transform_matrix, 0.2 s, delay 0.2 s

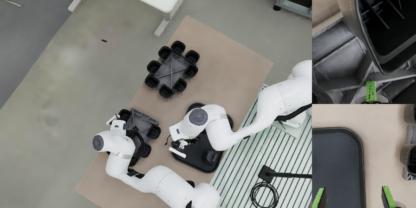R 425 101 171, 0 15 -99, 100 8 1, 76. L 647 188 40, -24 -41 -88, -28 -84 46, 0. Camera 465 289 1528, 11 -19 -97, -86 -51 0
right matrix: -0.077 0.997 0.001 0.425 0.986 0.076 0.150 0.101 0.149 0.012 -0.989 0.171; gripper: 0.076
left matrix: 0.930 -0.277 -0.240 0.647 -0.355 -0.842 -0.405 0.188 -0.090 0.462 -0.882 0.040; gripper: 0.000

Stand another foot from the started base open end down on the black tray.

right matrix: -0.054 0.998 -0.015 0.536 0.966 0.056 0.254 0.115 0.255 -0.001 -0.967 0.147
left matrix: 0.931 -0.278 -0.237 0.647 -0.354 -0.845 -0.400 0.189 -0.089 0.456 -0.885 0.027
